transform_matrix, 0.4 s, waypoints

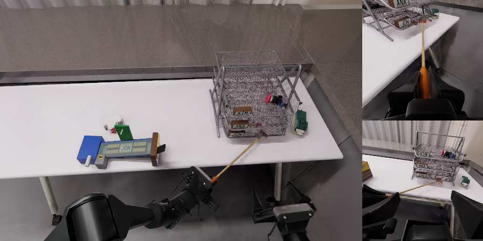R 185 -282 159, 97 7 -22, 10 -99 13, 100. L 254 -130 47, 54 -68 -49, -78 -63 1, 15. Camera 7 -2 773, 57 -4 -82, -4 -100 1
right matrix: 0.207 0.101 0.973 0.185 0.151 -0.986 0.070 -0.282 0.967 0.132 -0.219 0.159; gripper: 0.100
left matrix: 0.320 -0.779 0.539 0.254 -0.377 -0.627 -0.682 -0.130 0.869 0.015 -0.494 0.047; gripper: 0.015

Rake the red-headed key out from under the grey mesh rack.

right matrix: 0.207 0.101 0.973 0.185 0.151 -0.986 0.070 -0.282 0.967 0.133 -0.219 0.159
left matrix: 0.323 -0.781 0.535 0.277 -0.389 -0.625 -0.677 -0.161 0.863 0.010 -0.506 0.045; gripper: 0.000
